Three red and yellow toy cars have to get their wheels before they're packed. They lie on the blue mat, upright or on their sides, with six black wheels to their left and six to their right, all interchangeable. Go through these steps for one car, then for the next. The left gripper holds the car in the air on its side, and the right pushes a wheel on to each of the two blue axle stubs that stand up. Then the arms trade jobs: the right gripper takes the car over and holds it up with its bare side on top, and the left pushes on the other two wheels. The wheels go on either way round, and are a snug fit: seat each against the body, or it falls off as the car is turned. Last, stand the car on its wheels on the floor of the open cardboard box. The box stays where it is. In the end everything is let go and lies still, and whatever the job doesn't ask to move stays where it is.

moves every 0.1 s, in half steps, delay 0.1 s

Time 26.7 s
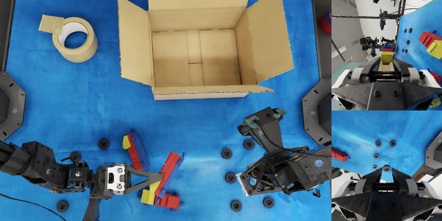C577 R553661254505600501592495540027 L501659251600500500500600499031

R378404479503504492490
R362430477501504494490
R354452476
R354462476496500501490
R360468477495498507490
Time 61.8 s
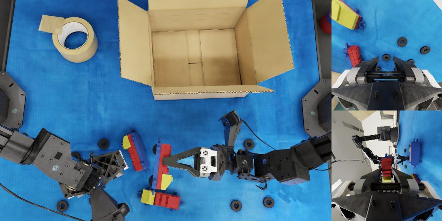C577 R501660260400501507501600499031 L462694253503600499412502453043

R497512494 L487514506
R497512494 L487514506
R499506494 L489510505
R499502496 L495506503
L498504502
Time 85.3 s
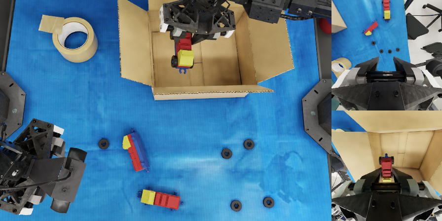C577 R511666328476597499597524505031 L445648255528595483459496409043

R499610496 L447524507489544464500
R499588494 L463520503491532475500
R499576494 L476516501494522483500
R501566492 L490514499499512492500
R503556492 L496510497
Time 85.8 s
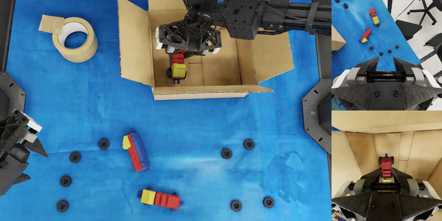C577 R509682329476597499597524504031 L438650256539588472442500419043

R505536491 L501510496
R508520489 L503510496
R508510489 L502508498
R508508489 L502510498
R508510489 L502506498
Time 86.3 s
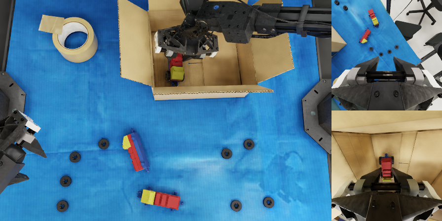C577 R509685329476597499597524504031 L438651255539587472441500419043

R510508489 L502506498
R505506491
R503502492
R501498496
hold
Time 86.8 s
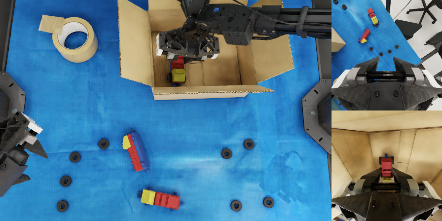C577 R510687328478597498597523505031 L438652255539588472441501420043

hold
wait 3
R500498500502500500519
R500498500502500500519
R500498500500500500513
hold
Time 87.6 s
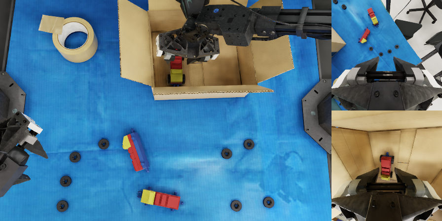C577 R510687328478597498597522505048 L438652255538588472441501420043

hold
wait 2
R500474502
R500446502
R500410502
R499386504
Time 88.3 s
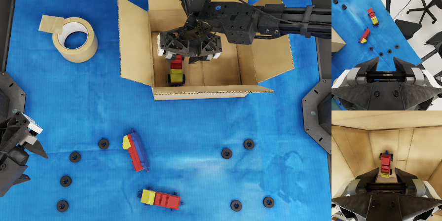C577 R511678327479598497598521506048 L438652255538588472441501420043

R505360507
R509344505
R512336498502498500500
R515336490502496500500
R519360450506480501500
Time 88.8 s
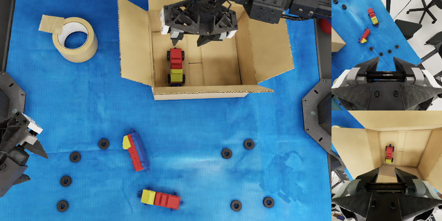C577 R515645325480598497598521508048 L438652255538588472441501420043

R521382408508464501500
R518428367510448499500
R514464349512438500500
R515498345512434500500
R517516343512432500500
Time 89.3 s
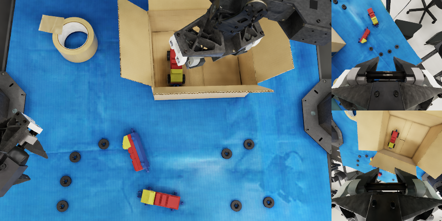C577 R518633296480598496585519549048 L438652255538588472441501420043

R507538347511440495500
R496550352509446493500
R466582378508470485507
R441608401505492478507
R416622436503520476505
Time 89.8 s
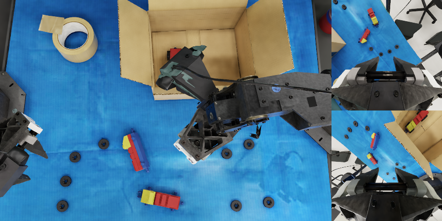C577 R514647267490599497571509570055 L438652255538588472441501420043

R403624459503534478500
R399628472502542482500
R399628474502542486500
R410612476501538490500
R422598479501534494500
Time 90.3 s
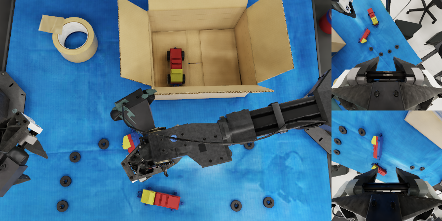C577 R495672262501600499588499547056 L438652255538588472441501420043

R442568484500524498500
R457548488500516500500
R475526493500508500500
R488512496
R494504499
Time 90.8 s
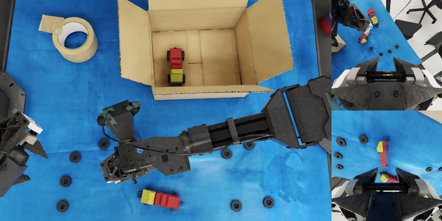C577 R488682260503600499593498537056 L438652255538588472440501420043

R494500499
R496502499
R496500499
hold
hold
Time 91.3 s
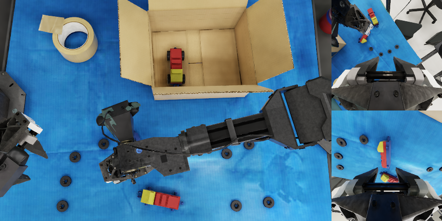C577 R487682260503600499593498536056 L438652255538588472440501420043

hold
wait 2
R498512502
R495526503499498504500
R495536503
R501540506
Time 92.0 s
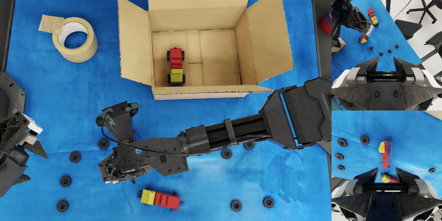C577 R486684259500600499593500536056 L438652255538588472440501420043

R503538506
R505540507
R507536507
R507532507
R505522507
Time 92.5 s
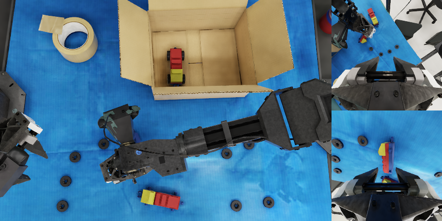C577 R485691259500600499593501536056 L438652255538588472440501420043

R505516507
R507510507
R507508507
R505508507
R505506507
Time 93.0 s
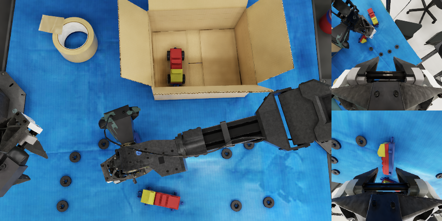C577 R486692259500600499593500536056 L438652255538588472440501420043

R505506505
R503504505
hold
hold
hold
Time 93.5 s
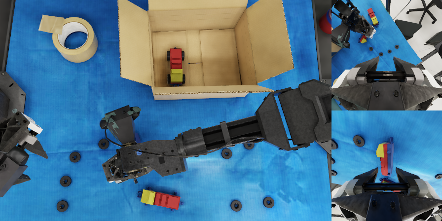C577 R486693260501600499593499537056 L438652255538588472440501420043

R498498502500500500461
R500500502500500500461
R500498502500500500475
R500500500500500500485
R500498500500500500486
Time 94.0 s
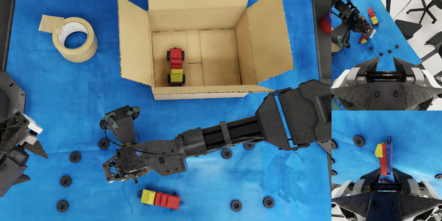C577 R486693260501600499593499537032 L438652255538588472440501420043

R500498500500500500486
R500472500 L512504500490488497507
R498446500 L524504499479476491507
R516408488497502508490 L542510500461456487500
R530374476496506516490 L556514502450444485500
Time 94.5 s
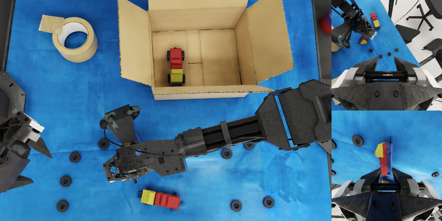C577 R488688260503600500593497537031 L442651254547582467451493413049

R552368457492508527490 L566518501441440486500
R571384441490508531490 L570520501439440486500
R573412435488504533490 L574522502437440489500
R568434443488502531490 L574524502435442489500
R550456460491502523490 L580524503433444491500
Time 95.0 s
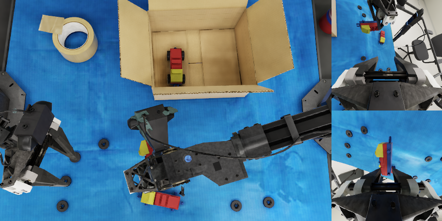C577 R501666251482598493594519530031 L458654253571557460491450414049

R536468471492502517490 L582524503431446491500
R521484481495502509490 L582522503429452488500
R510490487497500506490 L582524503429456484500
R505494491 L584522505430460480500
R503494492 L584520503428462478500
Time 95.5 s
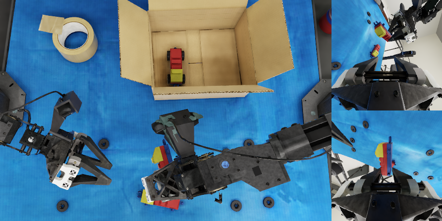C577 R505663249475597491592526528031 L477658253590528466513410458049

R503494490 L576510502437470475500
R503494490 L565506499445478474500
R501496492 L544502500461486477500
R501498494 L531500498474492482500
L514498498487496490500
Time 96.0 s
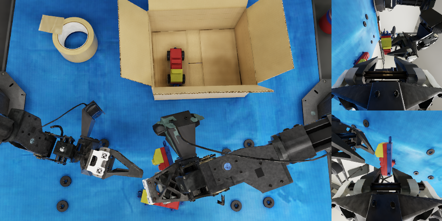C577 R505663248475596490592527528031 L491661254597502476502400498049

L504496499495498495500
L496496497
L494496497
L495496495
L495494495
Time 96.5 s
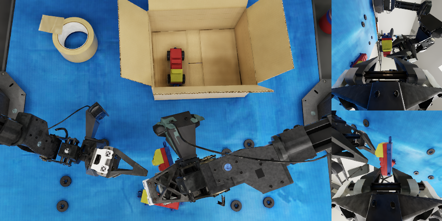C577 R505663248475596490592527528031 L492660254597500478500400501049

L495496495
L496498497
L496498499
hold
hold
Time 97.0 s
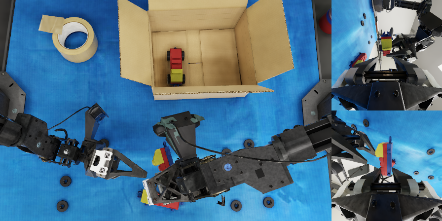C577 R505663248475596490592527528031 L492660253597500477500400501049

hold
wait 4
L509498505499500506500
L518498513498500512500
L530496516496500512500
L539494523497498510500
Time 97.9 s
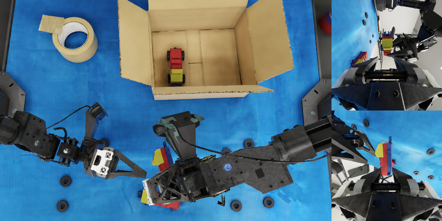C577 R505663248475596490592527528031 L493661254597505476506400501049

L542494520
L540492516
L537496513
L534500515
L525504511
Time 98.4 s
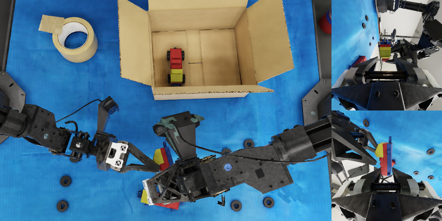C577 R505663248475596490592527528031 L500659257597507476507400502049

L517504506
L512506504
L511504506
L509504505
L510504503
L507504505
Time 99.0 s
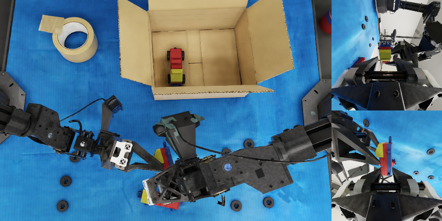C577 R505663248475596490592527528031 L501660257597507476507400502049

L505502505
hold
hold
hold
hold
L500498500500500500468
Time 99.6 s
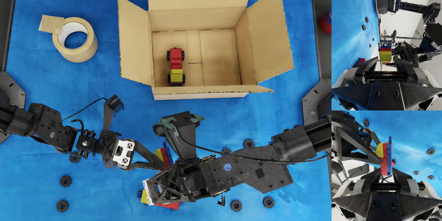C577 R505663248475596490592527528031 L502660257597507477508400502043

L500498500500500500468
L500500500500500500480
R500500500500500500488 L500500500500500500487
R500500502500500500488 L500498500500500500487
R502500500500500500488 L500498500500500500487
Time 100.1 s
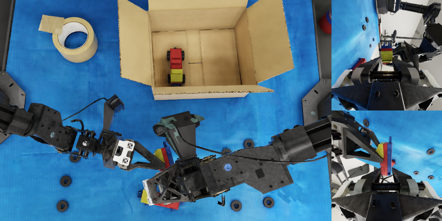C577 R505663248475596490592527528030 L502660257597507477508400502031

R500500502500500500515
R500500502500500500515
R500500502500500500511
hold
hold
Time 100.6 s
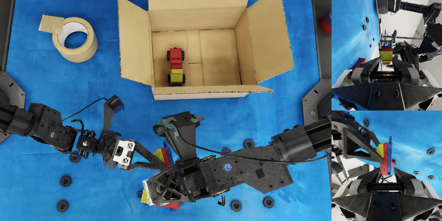C577 R505663248475596490592527528043 L502660257597508477508400502031

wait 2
R508472503
R515444506
R530430504504484501500
R539428497508468501500
R549462484514440498500
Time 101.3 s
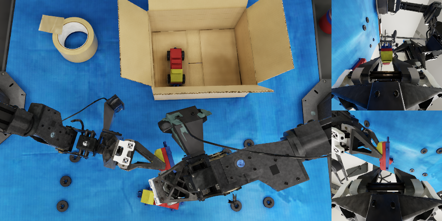C577 R511653249477597491588525541043 L502660257597507477508400502031

R554496473519420496500
R559520470521412495500
R563532470521410495500
R562534472519410494500
R562534472519410494500
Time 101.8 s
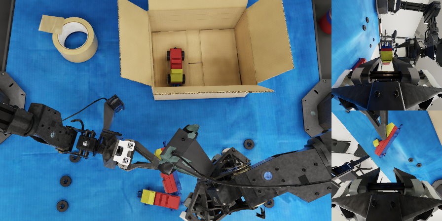C577 R524656243486599492540513591043 L502660257597507477508400502031

R560536474517410492500
R560534474515408492500
R560534474515408492500
R560536474513410492500
R560540474511408491500
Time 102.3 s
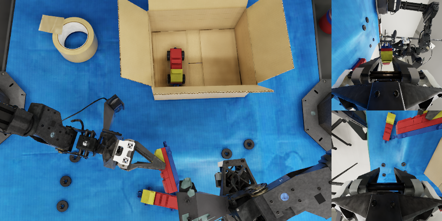C577 R535662238494600496475503597043 L502660257597507477508400502031

R560546474511408491500
R558572476509412491500
R558596476508416489500
R539618483505446491500
R523632493505476493500
